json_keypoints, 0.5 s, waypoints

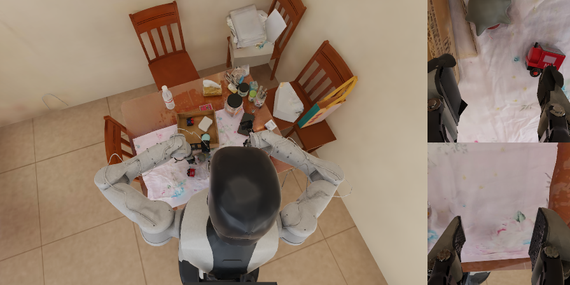R 425 -164 131, 26 7 -96, 29 -96 1, 65. L 342 164 113, 4 -22 -97, -98 -18 0, 72. Camera 35 58 1255, 33 -1 -94, 1 -100 1
{"right": {"points": [393.7, -173.2, 246.2, 412.8, -123.5, 130.6, 437.5, -205.2, 131.0]}, "left": {"points": [336.9, 190.4, 230.3, 296.8, 155.3, 113.4, 387.2, 171.9, 113.5]}}

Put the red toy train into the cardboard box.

{"right": {"points": [393.6, -173.2, 246.2, 412.6, -123.1, 130.5, 437.6, -205.6, 131.0]}, "left": {"points": [271.2, 203.9, 197.3, 224.1, 182.9, 79.8, 314.9, 177.8, 79.5]}}
